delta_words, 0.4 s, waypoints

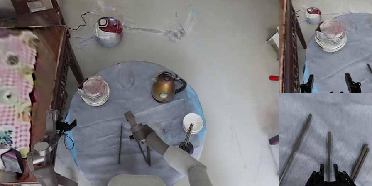R -19 1326 390, -10 97 21, 91 0 41, 21. L -374 1093 408, 17 59 79, 98 -3 -19, 70. Camera 1358, 0 89 46, 100 0 0

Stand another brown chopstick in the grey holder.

R right 2 down 19 away 2 tipaway 0 close 2
